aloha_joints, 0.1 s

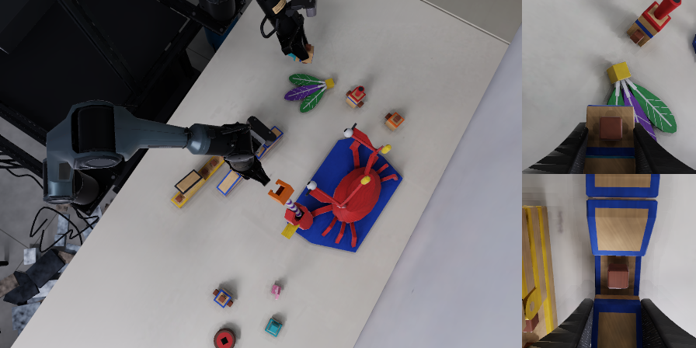R joints 44 122 -80 3 54 -40, 295 -34 38, 0 2 -100, 99 -16 0, 31. L joints -5 66 -15 -46 0 11, 263 295 92, 67 1 -75, 41 -84 36, 31. Camera 453 -195 964, -12 18 -98, 84 55 0
[-0.085, 1.150, -0.262, -0.811, 0.003, 0.184, 0.31, 0.773, 2.123, -1.403, 0.059, 0.934, -0.707, 0.31]

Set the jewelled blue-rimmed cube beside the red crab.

[-0.091, 1.125, -0.263, -0.810, 0.004, 0.198, 0.00, 0.773, 2.123, -1.403, 0.059, 0.934, -0.707, 0.00]
